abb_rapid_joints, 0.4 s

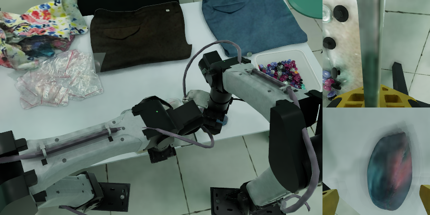R joints 20 98 61 -57 1 -53, 257 -138 35, -7 -3 -100, 95 -30 -6, 84. L joints -59 84 59 -65 -6 14, 142 33 88, 10 5 -99, -95 -30 -11, 3. Camera -12 -11 709, 40 6 -91, 4 -100 -5
T_ROB_R: MoveAbsJ [19.7,98.2,61.2,-57.2,0.7,-52.9], vmax, fine, tool0;
T_ROB_R: g_MoveTo 84.2;
T_ROB_L: MoveAbsJ [-58.5,83.7,58.8,-64.5,-5.9,13.9], vmax, fine, tool0;
T_ROB_L: g_MoveTo 2.9;

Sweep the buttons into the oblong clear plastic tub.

T_ROB_R: MoveAbsJ [19.9,92.4,72.5,-70.2,0.7,-53.0], vmax, fine, tool0;
T_ROB_R: g_MoveTo 93.9;
T_ROB_L: MoveAbsJ [-48.9,88.7,55.7,-54.9,-5.4,28.6], vmax, fine, tool0;
T_ROB_L: g_MoveTo 0.0;
